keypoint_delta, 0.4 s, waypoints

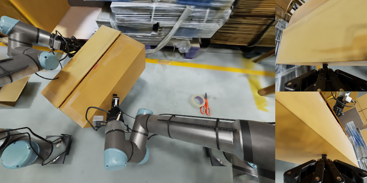R -127 513 205, -17 39 90, 26 -87 43, 0. L -347 488 509, 65 71 26, -43 63 -65, 0. Camera 854, -1 91 41, 100 1 0

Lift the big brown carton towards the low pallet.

R492499514486503495487495499 L472499490498499506497499507
